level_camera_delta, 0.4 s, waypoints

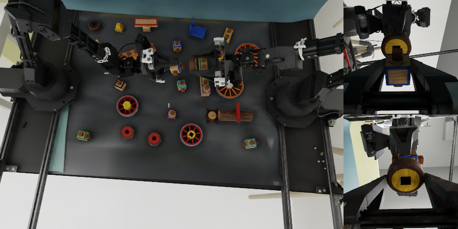R 83 624 347, -97 25 5, -5 1 -100, 51. L 22 637 348, 97 -25 -6, -25 -97 3, 30. Camera 811, 1 96 27, 100 -1 0

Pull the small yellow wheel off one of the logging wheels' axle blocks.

R500499500500500500458 L494503506501499502470
